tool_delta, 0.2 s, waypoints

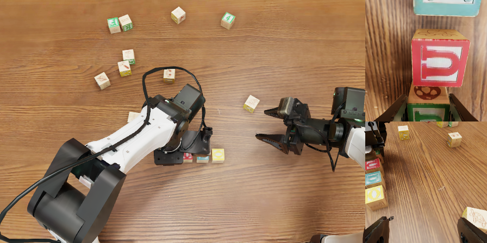R 200 791 273, -83 46 30, 34 1 94, 59. L -26 865 224, 0 100 -1, 3 -1 -100, 29. Camera 892, 1 94 33, 100 -1 0

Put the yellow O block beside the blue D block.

R501500500500500499501 L503500498501500501530
